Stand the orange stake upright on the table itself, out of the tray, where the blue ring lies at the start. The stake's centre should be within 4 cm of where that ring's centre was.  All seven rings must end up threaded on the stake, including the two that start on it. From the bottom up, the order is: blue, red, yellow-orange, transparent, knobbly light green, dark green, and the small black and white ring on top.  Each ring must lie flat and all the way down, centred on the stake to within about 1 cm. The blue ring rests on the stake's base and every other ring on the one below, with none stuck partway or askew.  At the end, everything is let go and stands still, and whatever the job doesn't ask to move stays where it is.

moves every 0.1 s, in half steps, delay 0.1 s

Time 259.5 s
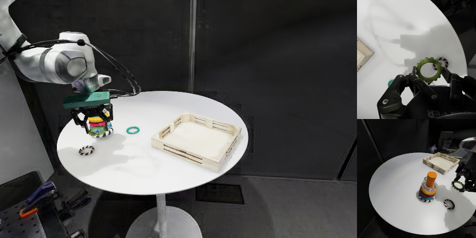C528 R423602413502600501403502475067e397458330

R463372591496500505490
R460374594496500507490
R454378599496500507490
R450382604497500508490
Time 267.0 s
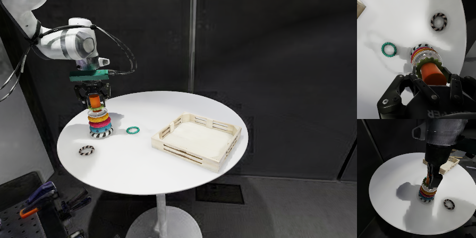C528 R409597449499600498404498474067e404470349

R502500494
R502496494
R502494494
R502494494
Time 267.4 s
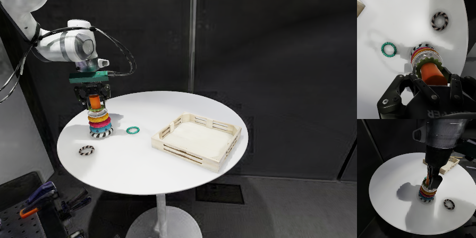C528 R409599449500600499403499474067e403470349

R502494494
R502494494501500498521
R502492494501500498521
R502492494500500500521
R502492494500500500514
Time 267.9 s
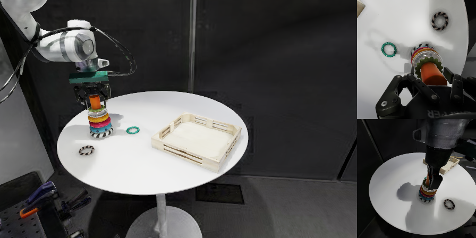C528 R409599449500600499403499474074e403470349

R502458494500500500505
R502426494
R516390489
R530368480
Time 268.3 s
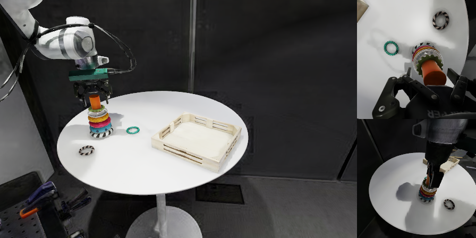C528 R410594450501600501403501474088e402469347

R554392472
R573426465496498505500
R582462462496498507500
R557486468495498509500
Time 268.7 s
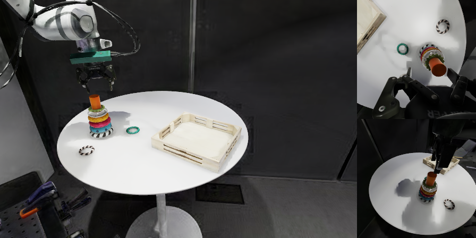C528 R419579448504600502403504475088e400464340

R557504475495496509500
R559514480495496509500
R570522481495496509500
R553520488495496509500
